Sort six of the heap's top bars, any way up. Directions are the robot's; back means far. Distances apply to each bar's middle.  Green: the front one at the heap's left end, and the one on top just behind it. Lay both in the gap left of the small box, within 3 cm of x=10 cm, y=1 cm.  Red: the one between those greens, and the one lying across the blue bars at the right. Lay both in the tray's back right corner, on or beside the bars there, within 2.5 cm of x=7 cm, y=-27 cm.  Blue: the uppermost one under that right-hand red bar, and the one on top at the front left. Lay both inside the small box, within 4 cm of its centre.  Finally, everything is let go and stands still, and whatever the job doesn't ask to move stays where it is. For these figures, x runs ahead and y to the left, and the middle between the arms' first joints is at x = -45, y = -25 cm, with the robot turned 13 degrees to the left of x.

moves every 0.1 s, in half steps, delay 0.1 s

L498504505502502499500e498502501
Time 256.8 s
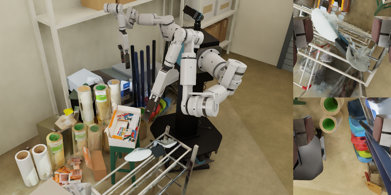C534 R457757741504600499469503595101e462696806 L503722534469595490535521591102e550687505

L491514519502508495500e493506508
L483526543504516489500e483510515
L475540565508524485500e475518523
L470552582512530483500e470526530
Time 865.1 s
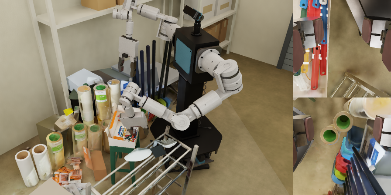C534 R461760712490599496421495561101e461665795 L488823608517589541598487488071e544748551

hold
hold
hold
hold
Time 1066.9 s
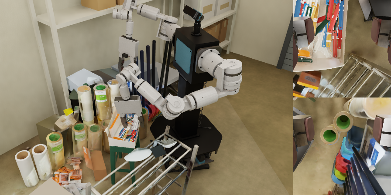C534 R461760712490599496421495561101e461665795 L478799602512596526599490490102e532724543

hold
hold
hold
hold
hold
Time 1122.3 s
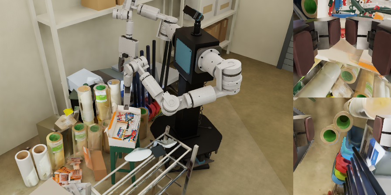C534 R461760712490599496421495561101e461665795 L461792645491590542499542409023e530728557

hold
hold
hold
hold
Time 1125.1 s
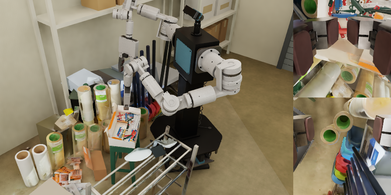C534 R461760712490599496421495561101e461665795 L461792645491590542499542409023e530728557

hold
hold
hold
hold
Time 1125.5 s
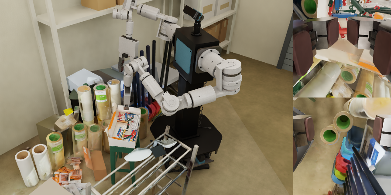C534 R461760712490599496421495561101e461665795 L461792645491590542499542409023e530728557

hold
hold
hold
hold
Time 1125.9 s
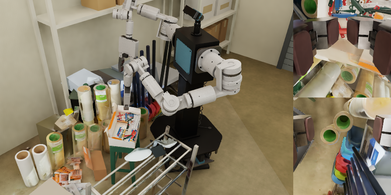C534 R461760712490599496421495561101e461665795 L461792645491590542499542409023e530728557

hold
hold
hold
hold
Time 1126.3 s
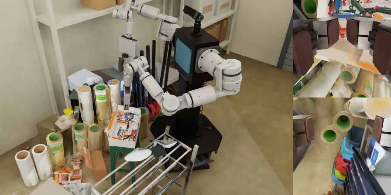C534 R461760712490599496421495561101e461665795 L461792645491590542499542409022e530728557

hold
hold
hold
hold
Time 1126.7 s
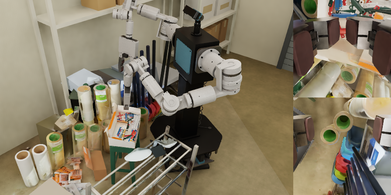C534 R461760712490599496421495561101e461665795 L461792645491590542499542409022e530728557

hold
hold
hold
hold
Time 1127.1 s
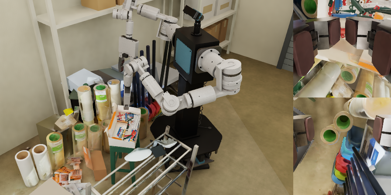C534 R461760712490599496421495561101e461665795 L461792645491590542499542409022e530728557

hold
hold
hold
hold
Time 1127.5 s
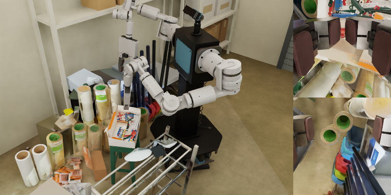C534 R461760712490599496421495561101e461665795 L461792645491590542499542409022e530728557

hold
hold
hold
hold
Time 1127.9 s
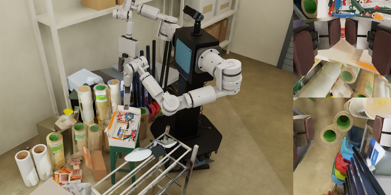C534 R461760712490599496421495561101e461665795 L461792645491590542499542409022e530728557

hold
hold
hold
hold
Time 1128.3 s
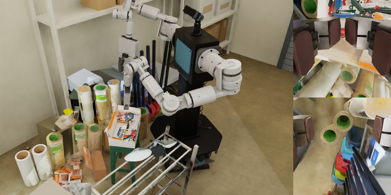C534 R461760712490599496421495561101e461665795 L461792645491590542499542409022e530729557

L500500500505458482540
L502502499509414463540
L504500503513404456540
L502500504513404456537
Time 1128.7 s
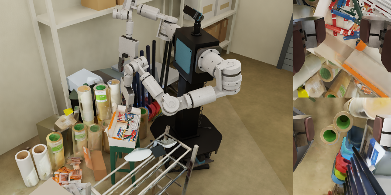C534 R461760712490599496421495561101e461665795 L461793644490590542543542420074e531731559

L502500504506448475520
L502500504502490495500
hold
hold
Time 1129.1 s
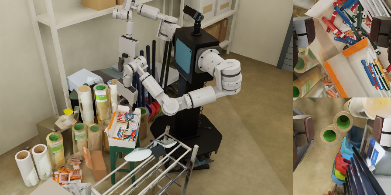C534 R461760712490599496421495561101e461665795 L461793645490590542572535440100e532733563

hold
hold
hold
hold
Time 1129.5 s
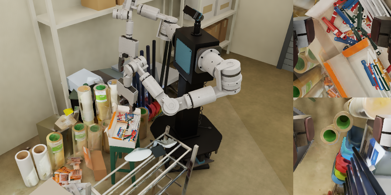C534 R461760712490599496421495561101e461665795 L461793645490590542572536440101e532733563

hold
hold
hold
hold
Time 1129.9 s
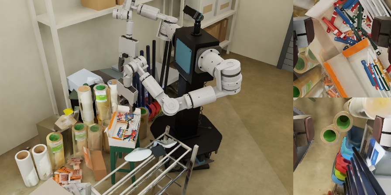C534 R461760712490599496421495561101e461665795 L461793645490590542572536440100e532733563

hold
hold
hold
hold
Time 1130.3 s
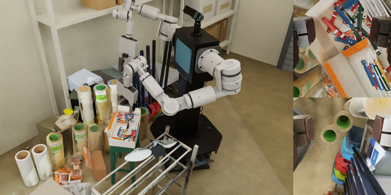C534 R461760712490599496421495561101e461665795 L461793645490590542572536440100e532733563

hold
hold
hold
hold
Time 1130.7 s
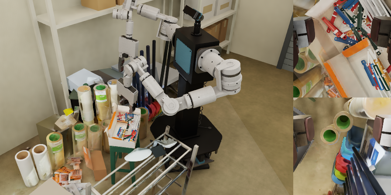C534 R461760712490599496421495561101e461665795 L461793645490590542572536440101e532733563

hold
hold
hold
hold
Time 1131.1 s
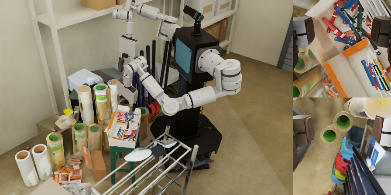C534 R461760712490599496421495561101e461665795 L461793645490590542572536440101e532733563

hold
hold
hold
hold
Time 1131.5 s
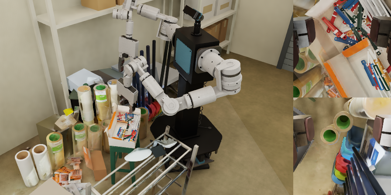C534 R461760712490599496421495561101e461665795 L461793645490590542572536440100e532733563

hold
hold
hold
hold
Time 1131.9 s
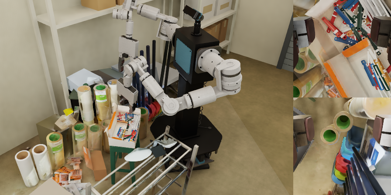C534 R461760712490599496421495561101e461665795 L461793645490590542572536440101e532733563

hold
hold
hold
hold
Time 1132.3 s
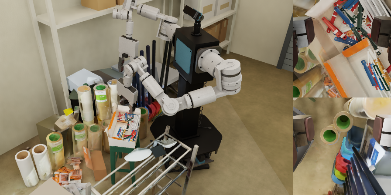C534 R461760712490599496421495561101e461665795 L461793645490590542572536440100e532733563

hold
hold
hold
hold
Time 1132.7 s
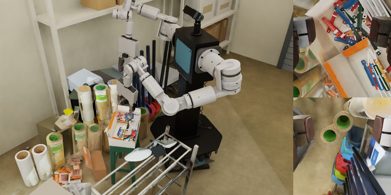C534 R461760712490599496421495561101e461665795 L461793645490590542572536440100e532733563

hold
hold
hold
hold
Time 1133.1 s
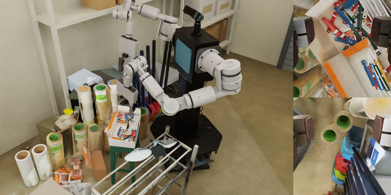C534 R461760712490599496421495561101e461665795 L461793645490590542572536440102e532733563

hold
hold
hold
hold
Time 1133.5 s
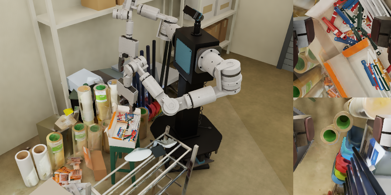C534 R461760712490599496421495561101e461665795 L461793645490590542572536440100e532733563

hold
hold
hold
hold
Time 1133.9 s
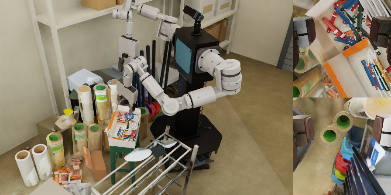C534 R461760712490599496421495561101e461665795 L461793645490590542572536440100e532733563

hold
hold
hold
hold
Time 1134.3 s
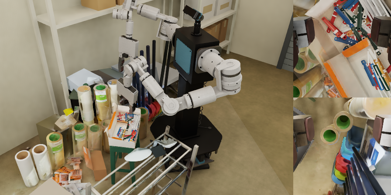C534 R461760712490599496421495561101e461665795 L461793645490590542572536440102e532733563

hold
hold
L503508492498496496500e499500498
L515526471494484487500e501500493
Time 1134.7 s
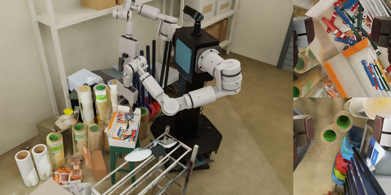C534 R461760712490599496421495561101e461665795 L461793645490590542572535441100e532733562

L529548444491470476500e502502486
L540564421487462468500e503502479
L549568406485454463500e503500474
L553564405483452464500e503500474
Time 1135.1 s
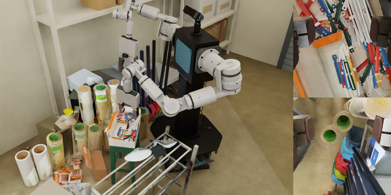C534 R461760712490599496421495561101e461665795 L468804632499594534590516458100e532733560

L550554413483456468500e504500476
L542540430485464474500e502500481
L525522455491478485500e501498488
L509508482496492495500e500500496
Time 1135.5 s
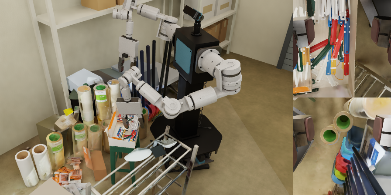C534 R461760712490599496421495561101e461665795 L478814616512596525599492486102e533733555

hold
hold
hold
hold
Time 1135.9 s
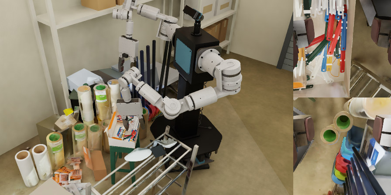C534 R461760712490599496421495561101e461665795 L479814615512596524599491488100e533733555

hold
hold
hold
hold
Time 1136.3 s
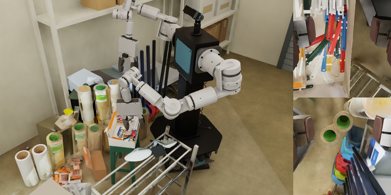C534 R461760712490599496421495561101e461665795 L479814615512596524599491488100e533733555

hold
hold
hold
hold
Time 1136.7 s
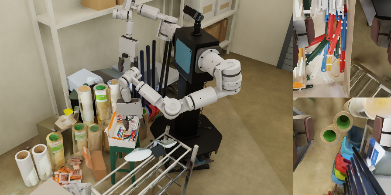C534 R461760712490599496421495561101e461665795 L479814615512596524599491488102e533733555

hold
hold
hold
hold
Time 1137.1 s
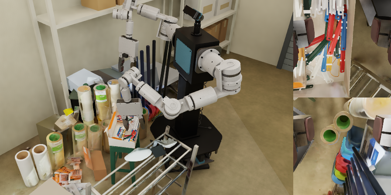C534 R461760712490599496421495561101e461665795 L479814615512596524599491488100e533733555

hold
hold
hold
hold
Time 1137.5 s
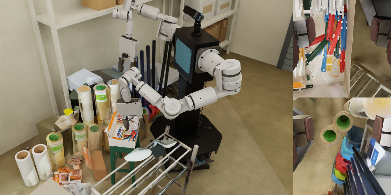C534 R461760712490599496421495561101e461665795 L479814615512596524599491488100e533733555

hold
hold
hold
hold
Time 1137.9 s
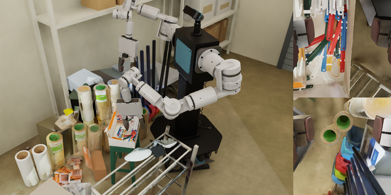C534 R461760712490599496421495561101e461665795 L479814615512596524599491488102e533733555

hold
hold
hold
hold
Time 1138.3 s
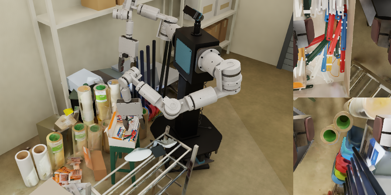C534 R461760712490599496421495561101e461665795 L479814615512596524599491488100e533733555

hold
hold
hold
hold
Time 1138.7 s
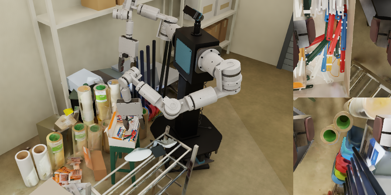C534 R461760712490599496421495561101e461665795 L479814615512596524599491488100e533733555

hold
hold
hold
hold
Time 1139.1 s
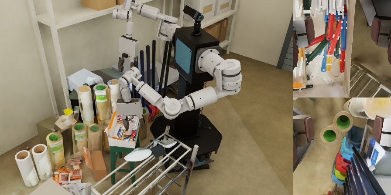C534 R461760712490599496421495561101e461665795 L479814615512596524599491488102e533733555

hold
hold
hold
hold
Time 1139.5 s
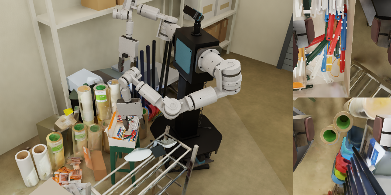C534 R461760712490599496421495561101e461665795 L479814615512596524599491488100e533733555

hold
hold
hold
hold
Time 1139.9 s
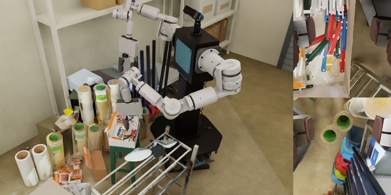C534 R461760712490599496421495561101e461665795 L479814615512596524599491488100e533733555

hold
hold
hold
hold
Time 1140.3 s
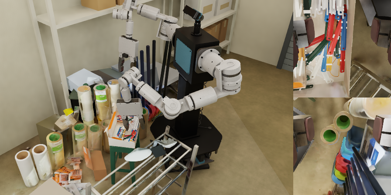C534 R461760712490599496421495561101e461665795 L479814615512596524599491488102e533733555

hold
hold
hold
hold
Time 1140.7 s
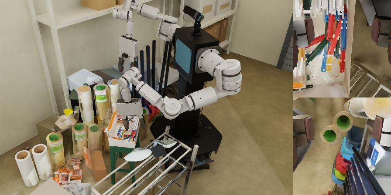C534 R461760712490599496421495561101e461665795 L479814615512596524599491488100e533733555

hold
hold
hold
hold
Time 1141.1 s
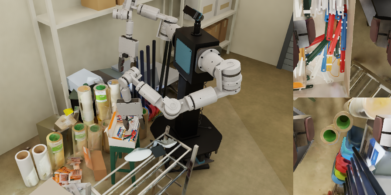C534 R461760712490599496421495561101e461665795 L479814615512596524599491488100e533733555

hold
hold
hold
hold
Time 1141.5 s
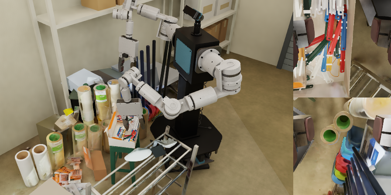C534 R461760712490599496421495561101e461665795 L479814615512596524599491488102e533733555

hold
hold
hold
hold
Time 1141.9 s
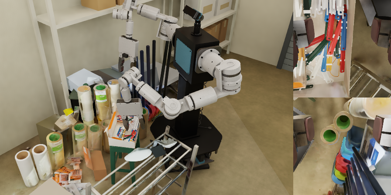C534 R461760712490599496421495561101e461665795 L479814615512596524599491488101e533734554

L515512489e510514489
L551536467497500499500e536544463
L581554451494500501500e559566446
L571546458e554556455
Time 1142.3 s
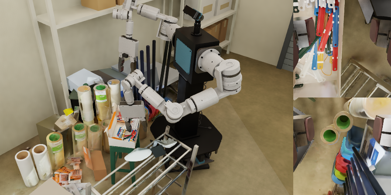C534 R461760712490599496421495561101e461665795 L485819611512597523599491488100e537738550

L535522481e526526479
L509506496
hold
hold
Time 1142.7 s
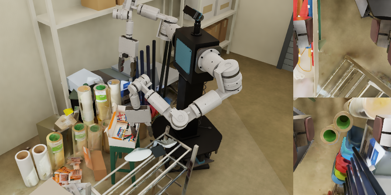C534 R461760712490599496421495561101e461665795 L493823606512597521599490488101e543745545

hold
hold
hold
hold
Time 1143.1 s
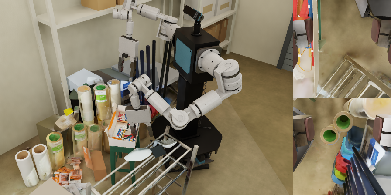C534 R461760712490599496421495561101e461665795 L493823606512597521599490488101e543745545

hold
hold
hold
hold
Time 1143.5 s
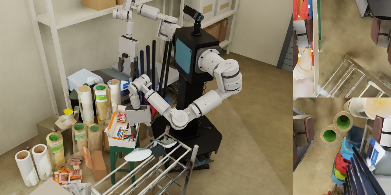C534 R461760712490599496421495561101e461665795 L493823606512597521599490488100e543745545

hold
hold
hold
hold
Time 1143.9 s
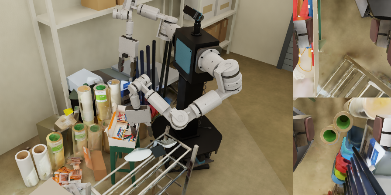C534 R461760712490599496421495561101e461665795 L493823606512597521599490488100e543745545

hold
hold
hold
hold
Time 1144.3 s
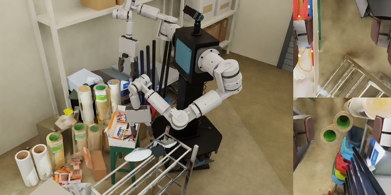C534 R461760712490599496421495561101e461665795 L493823606512597521599490488101e543745545

hold
hold
hold
hold
